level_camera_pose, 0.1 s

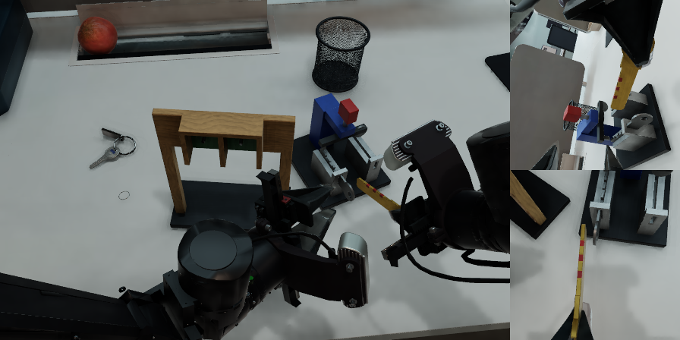R 174 497 307, -38 76 53, 84 4 54, 3. L 78 460 300, 67 15 72, 16 93 -34, 31. Camera 611, 0 80 60, 100 0 0
R544624327462576553584504554003 L519615325567515572516593466031

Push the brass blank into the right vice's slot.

R546628331463569562586502550000 L519615325567515573516592466032
